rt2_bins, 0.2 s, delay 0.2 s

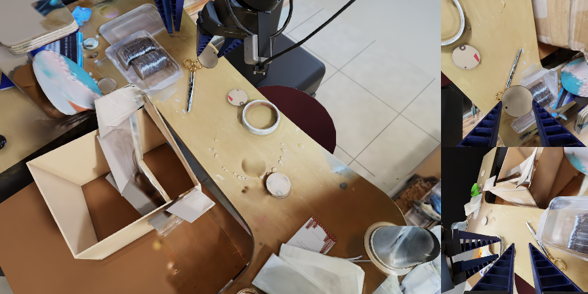R 381 154 148, 46 62 -64, 23 -77 -59, 23. L 353 239 123, 34 -29 -90, 85 -32 42, 48. Camera 626 575 549, -30 -34 -89, -75 67 0

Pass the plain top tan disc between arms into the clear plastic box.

0 125 133 129 132 126 129 200 135 121 129 114 126 133 150
